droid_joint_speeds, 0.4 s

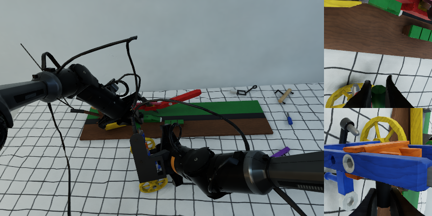R joints 58 103 -57 -91 20 29, 303 53 92, 66 40 -64, 63 18 76, 12. L joints -8 108 -78 -37 52 -6, 402 126 99, 16 -51 -85, 25 -81 53, 11. Camera -9 26 550, 72 3 -70, 0 -100 -5

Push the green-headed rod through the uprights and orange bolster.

[0.00, 0.00, 0.00, 0.00, 0.00, 0.00, 1.00, -0.03, -0.07, 0.11, -0.02, -0.05, 0.01, 1.00]
